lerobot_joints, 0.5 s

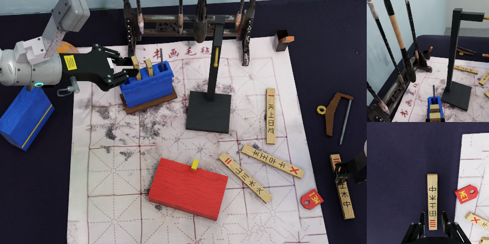R joints 94 57 -117 -100 -27 -41 56, 372 -277 44, 0 1 -100, -1 100 1, 28. L joints -80 38 104 -53 -71 -4 -52, 586 125 140, 25 -83 -49, -96 -29 0, 17. Camera 164 52 808, 41 -3 -91, -6 -100 0
{"right_j1.pos": 93.6, "right_j2.pos": 57.5, "right_j3.pos": -117.3, "right_j4.pos": -100.2, "right_j5.pos": -27.3, "right_j6.pos": -41.5, "right_j7.pos": 55.6, "right_grip.pos": 38, "left_j1.pos": -80.1, "left_j2.pos": 38.1, "left_j3.pos": 103.6, "left_j4.pos": -53.2, "left_j5.pos": -70.6, "left_j6.pos": -4.0, "left_j7.pos": -52.0, "left_grip.pos": 24}

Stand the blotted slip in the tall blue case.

{"right_j1.pos": 93.6, "right_j2.pos": 57.5, "right_j3.pos": -117.3, "right_j4.pos": -100.2, "right_j5.pos": -27.3, "right_j6.pos": -41.5, "right_j7.pos": 55.6, "right_grip.pos": 40, "left_j1.pos": -78.3, "left_j2.pos": 36.7, "left_j3.pos": 103.9, "left_j4.pos": -50.9, "left_j5.pos": -70.4, "left_j6.pos": -5.8, "left_j7.pos": -52.2, "left_grip.pos": 0}
